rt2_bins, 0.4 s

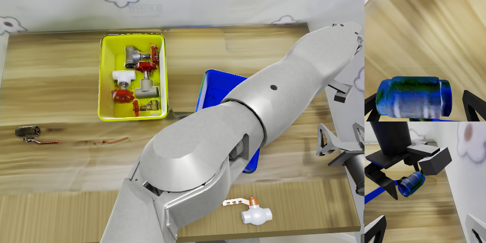R 439 -261 107, 92 -2 -39, -2 -100 1, 89. L 572 -222 24, -12 -14 -98, -77 64 0, 89. Camera 342 171 605, 24 -6 -97, -4 -100 5

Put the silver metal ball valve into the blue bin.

0 128 128 128 128 128 128 3 129 126 123 128 127 126 3
